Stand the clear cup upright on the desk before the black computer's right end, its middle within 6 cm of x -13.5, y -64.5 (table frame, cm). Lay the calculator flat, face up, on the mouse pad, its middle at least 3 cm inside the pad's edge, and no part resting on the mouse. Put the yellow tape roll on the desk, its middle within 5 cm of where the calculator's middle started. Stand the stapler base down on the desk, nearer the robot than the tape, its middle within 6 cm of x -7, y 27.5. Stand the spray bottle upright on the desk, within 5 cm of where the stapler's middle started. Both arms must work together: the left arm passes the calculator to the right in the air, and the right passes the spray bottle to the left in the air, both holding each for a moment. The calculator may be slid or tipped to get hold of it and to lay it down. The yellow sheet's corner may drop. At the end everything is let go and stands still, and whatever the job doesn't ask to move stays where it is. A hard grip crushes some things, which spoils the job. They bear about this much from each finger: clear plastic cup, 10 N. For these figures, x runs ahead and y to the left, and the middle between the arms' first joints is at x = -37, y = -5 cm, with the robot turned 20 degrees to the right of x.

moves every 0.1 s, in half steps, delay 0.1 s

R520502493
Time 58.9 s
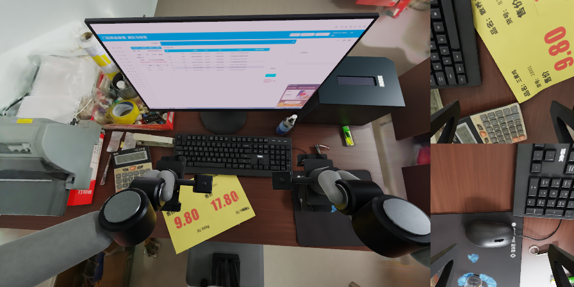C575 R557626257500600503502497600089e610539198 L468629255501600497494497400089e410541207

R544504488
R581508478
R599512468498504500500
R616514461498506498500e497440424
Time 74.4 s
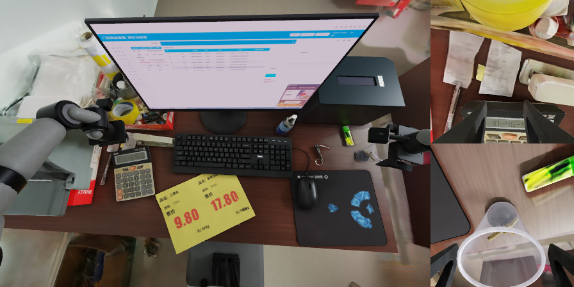C575 R634645283499600500530500595089e610552206 L412645295493599510598505519034e424549228

L500500500500500500495
L500500500500500500495
L500500500500500500495
L500500500500500500495
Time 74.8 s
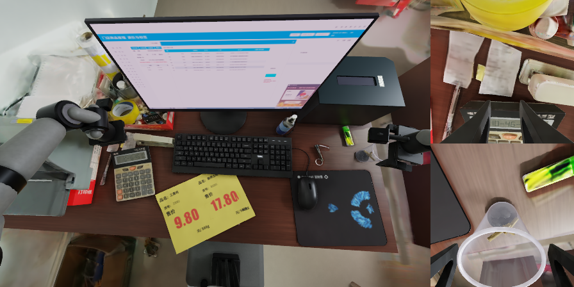C575 R634645283499600500530500596089e610552206 L412645295493599510598505519026e424549228

L500500500500500500495
L500500500500500500495
L500500500500500500495
L500500500500500500495
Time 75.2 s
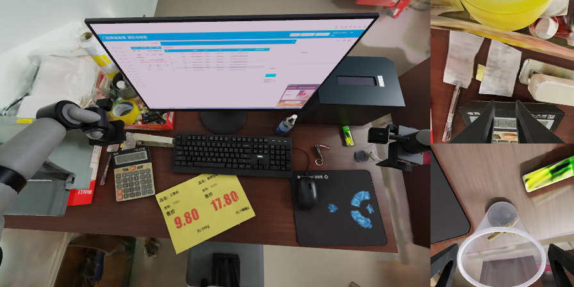C575 R634645283499600500530500596089e610552206 L412645295493599510598505519019e424549228

L500500500500500500495
hold
hold
hold
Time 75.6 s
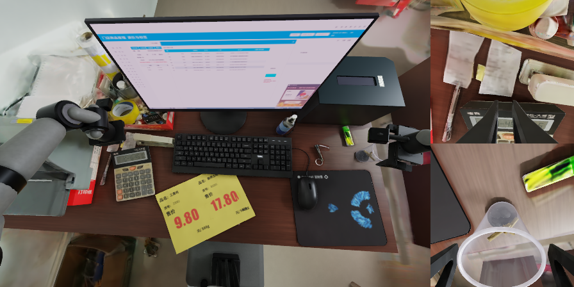C575 R634645283499600500530500596089e610551206 L412645295493599510598505519014e424550228

hold
R496488500 L498520500
R494476498 L498540500
R496460500 L500558496
R498444506 L504566492498502500500e527528519
R500432502 L505548486e519512511
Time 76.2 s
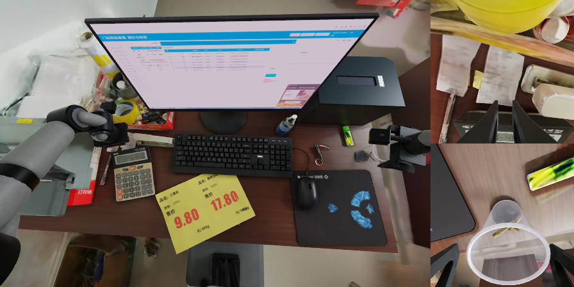C575 R633640282500600500529500596089e610548204 L412654295494599510598504519014e426553229

R502428500 L509530480
R502436500 L509506482504500494500
R500446500 L497500470504500492500
R496470498 L498500460502500494514
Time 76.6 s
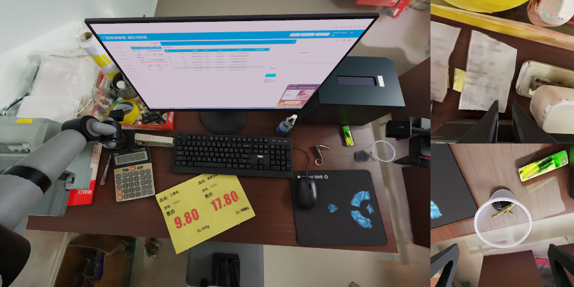C575 R634629282501600500530499596089e611543202 L415658291497599511599501517014e426553228

R496488498 L504502456500498496514e483472479
R494496496 L510500454500500500526e489468482
R494498496 L512500453498504502519
R496498496 L510500454498510502529
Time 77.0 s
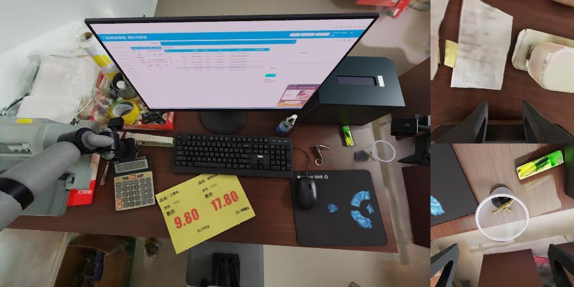C575 R634627282501600500529499596089e611541201 L419657283500599511599499516043e422548224

R496496498 L504500454500516502520
R498496500 L502502448500518502528
L504502446500518500519
L505502440498520500520e493468478
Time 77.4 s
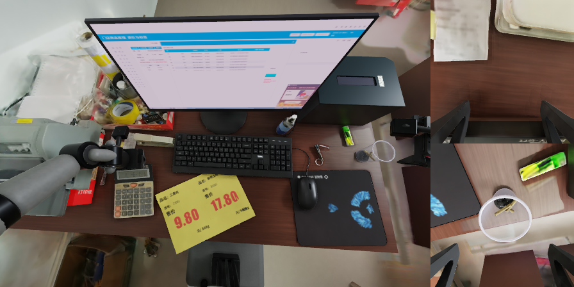C575 R633628282500600499530501595089e611541201 L422657275500599513600499504078e419543219

L507504434498522500512e495468478
L505502432498526500507
L507498436500526500500
L497500428500526500500
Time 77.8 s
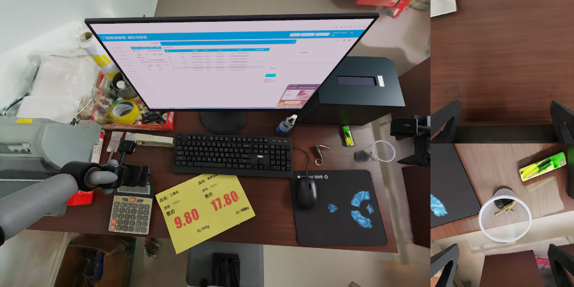C575 R633627282500600499530501595089e611541201 L424658262502599511599500485089e417538214

L495500428500526500500
L493502432498522500500
L493502438498518500500
L492500464500510500500
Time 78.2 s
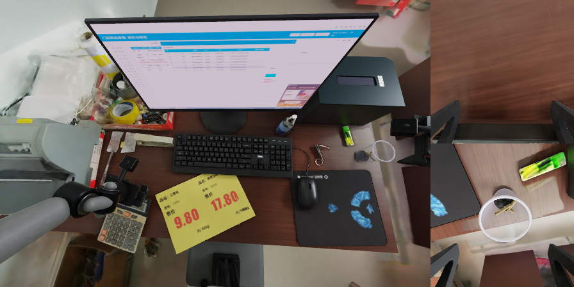C575 R633627282500600499530501595089e611541201 L424658250504599511595500469089e415534209

L495500480
L498500492
L496502492
L496502492
L496502492
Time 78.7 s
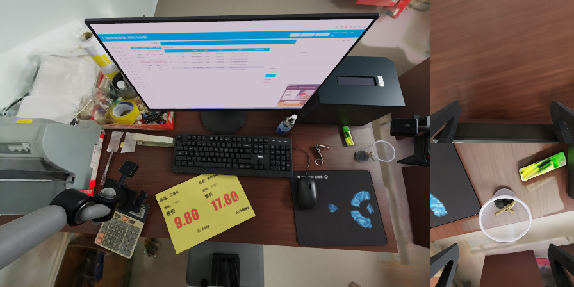C575 R633627282500600499530501595089e611541201 L424658249504599511595500467089e415533207

L498502492
L498502494
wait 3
R488500493498506506500 L500478504
R475500485496510510500 L502456508
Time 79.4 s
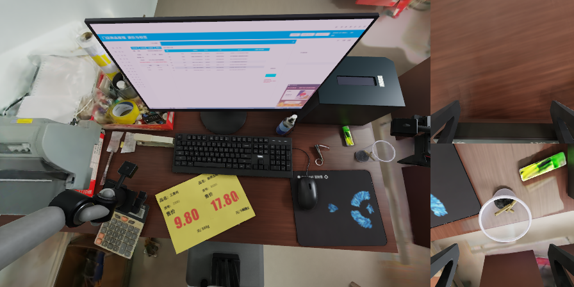C575 R633627282498600499532501595089e611541200 L424657248504599511595500467089e415531205

R455498476493518518500 L505428516
R438500467489524525500 L505412524
R424500457487532531493 L500420508502490492500
R416498452486536535493 L494436492503482484500
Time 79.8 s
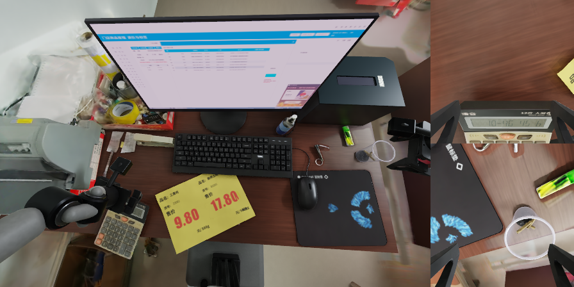C575 R620627275480598494547515587087e611538198 L425642250506599511595498468089e414525198

R414496450486538537493 L482464463505470474494
R414496452486538537500 L477488439504462466494
R416498452486540535495 L475498431506460464492
R416498452486540535500 L475498433506460464500
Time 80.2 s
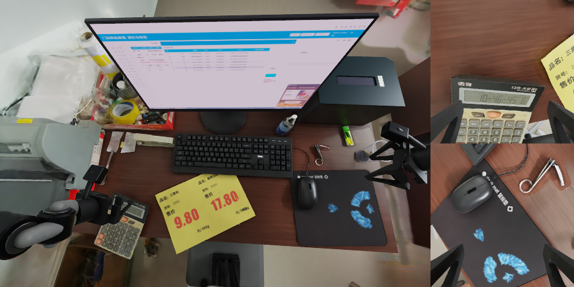C575 R601625265451587493562540568078e612535193 L420638239524595518597477490082e413521183

R418500450486540535494 L477496437506460464493
R418500452486540535500 L475498437506458464495
R418504448484540535494 L471498435506458466493
R418504448484540535500 L471498433504460466500
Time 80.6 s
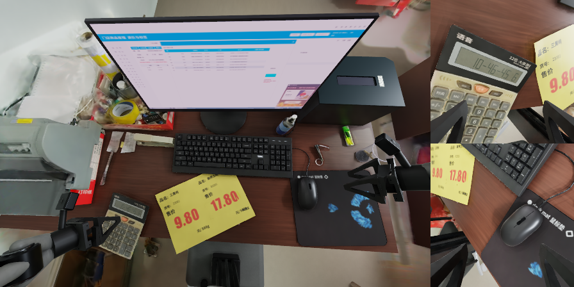C575 R582624255428570502563564544070e612532187 L417637226542585531586452514073e413521170

R418504448484540535495 L471498435506460464493
R416502450486540535500 L469498437506458464495
R416502452486540535494 L471500433504460466493e497494516
R418502454486540535500 L471498435504460466500e491500532
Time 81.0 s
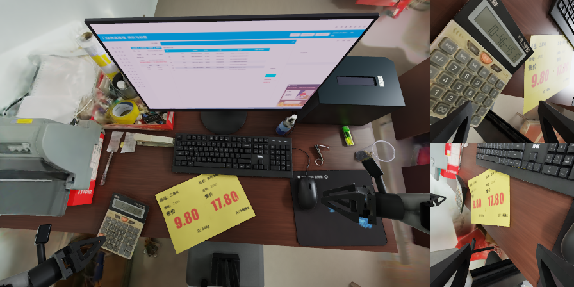C575 R564623245415549518552584517063e612530181 L412637213553571547564431532063e413521168

R418502454486540535494 L471506429506460462493
R416502452484540535500 L470518417504464464500
R416502452484540535495 L478532449511482470500
R418504454484540535500 L491544482521496473500
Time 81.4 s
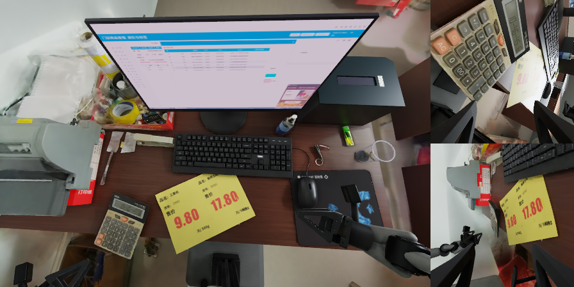C575 R546622235412528539528596495056e612531178 L406638199555552565535415539056e410528177

R428504457485536531500 L498548494519500479500
R434500463487530529500 L503542488511502483500
R451498476493522522500 L504524496506502492500
R461498482495516516500 L500512508e492512498
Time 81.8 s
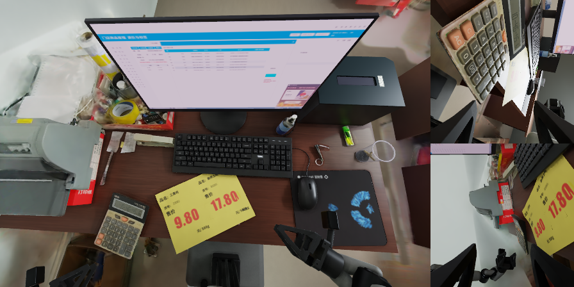C575 R533623227418516556507598482054e612536178 L405645196560540569526408531056e406542187

R482502493496510508500 L501504514e494500492
R490500496 L498504494
L495506478492498500500
L496504498
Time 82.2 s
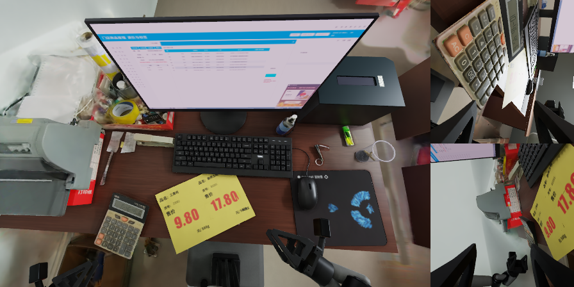C575 R531623226420514559502598480054e613538178 L405645196561539569525408530056e406543187

L497504512
L500504510
hold
hold
